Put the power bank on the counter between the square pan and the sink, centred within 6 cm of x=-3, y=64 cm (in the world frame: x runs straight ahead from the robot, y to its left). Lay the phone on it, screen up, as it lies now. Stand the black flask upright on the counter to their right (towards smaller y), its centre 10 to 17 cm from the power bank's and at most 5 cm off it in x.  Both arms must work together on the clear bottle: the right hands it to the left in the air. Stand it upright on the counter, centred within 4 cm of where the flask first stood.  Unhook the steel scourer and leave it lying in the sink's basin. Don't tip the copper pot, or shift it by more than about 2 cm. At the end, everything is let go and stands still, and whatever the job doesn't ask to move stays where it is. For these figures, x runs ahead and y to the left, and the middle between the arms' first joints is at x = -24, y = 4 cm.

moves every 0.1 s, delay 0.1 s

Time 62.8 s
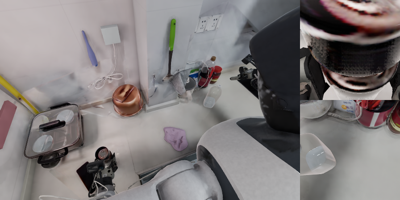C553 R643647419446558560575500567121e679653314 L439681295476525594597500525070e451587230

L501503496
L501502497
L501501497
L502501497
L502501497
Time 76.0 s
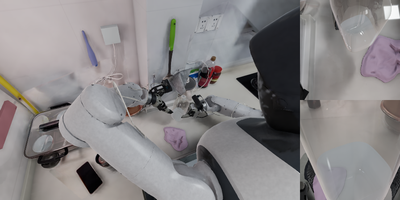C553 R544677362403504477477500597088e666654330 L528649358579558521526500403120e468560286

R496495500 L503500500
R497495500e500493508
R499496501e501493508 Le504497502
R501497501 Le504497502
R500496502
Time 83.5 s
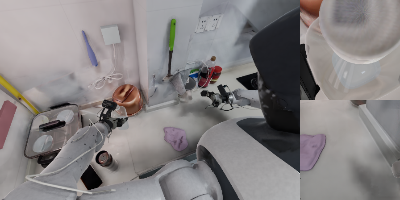C553 R584668379401513501501500600120e693620327 L452663347524557578596500471092e453572242

R516498507499506497500 L465507506500488500490
R516498507499506497500 L466507509500487500490
R510500503500504498500 L468508512500488500490
R505502500 L469509514500489500490e493528497
R502503499 L469510515500488500490e493528500
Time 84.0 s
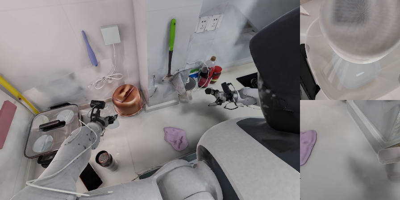C553 R590666382402517509509499600120e696615324 L435666351506558582600500492092e450578242

R502503499 L470509517500488500490
R502503499 L473511519500490500490
R502503499 L475513521499492500490
R501503499 L479514524499494500490
L482513527499495501490
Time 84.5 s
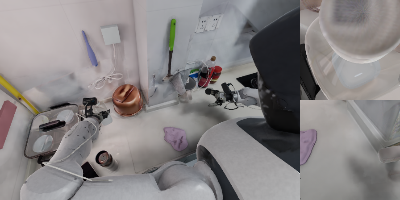C553 R590666382402517509509499600120e696615324 L420671361491557582599499512092e448584252

L488513530499497501490
L491513532
L496508521
L497507518
L497507519
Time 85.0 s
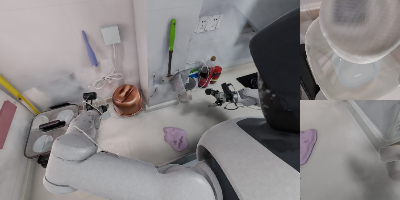C553 R590667382402517510510499600120e696615324 L414676374487558581599500516092e450586269

L499506522
L499505513
L499508507
L499510505
L501510505
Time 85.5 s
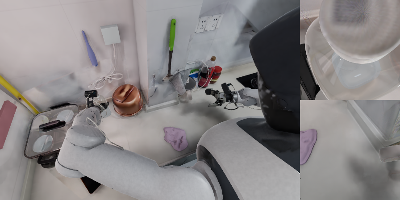C553 R590667382402517510510499600120e696615324 L413679380487558581599500516092e452590277

L501507505
L500506504
L500505504
L501505503
L501505503
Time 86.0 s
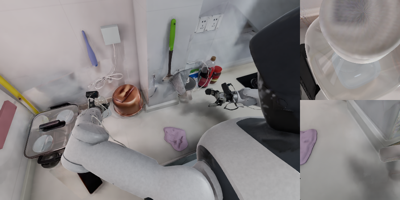C553 R590667382402517510510499600120e696615324 L413682382487558581599500516092e453593280

L501505503
L500503503e504499509
L501501502e504498508
hold
L500498501
